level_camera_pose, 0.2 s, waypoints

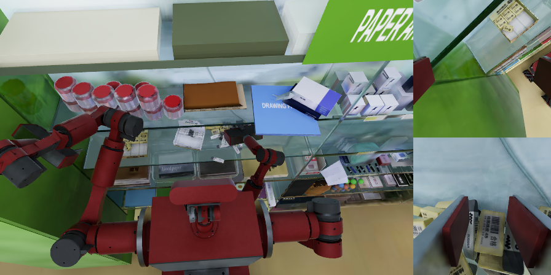R 135 989 698, -30 45 84, 95 9 28, 33. L -479 721 428, -5 83 56, 80 37 -47, 92. Camera 1051, 0 85 53, 100 0 0
R534747425470545584595509528033 L380680357495583556580537453092

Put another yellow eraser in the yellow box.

R533749426471546584595509528034
